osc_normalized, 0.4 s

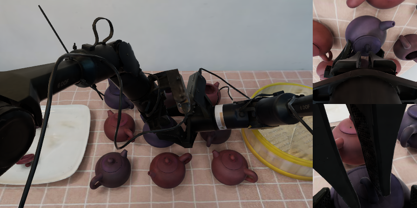R 423 15 51, 23 88 -41, 97 -25 0, 68. L 420 19 77, 13 -43 -90, 99 16 7, 15. Camera 17 33 554, 69 1 -73, 0 -100 -1

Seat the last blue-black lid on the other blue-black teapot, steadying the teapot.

[0.007, 0.012, 0.055, 0.028, -0.059, 0.005, -0.39, 0.000, 0.189, 0.196, -0.021, -0.058, 0.079, -0.12]
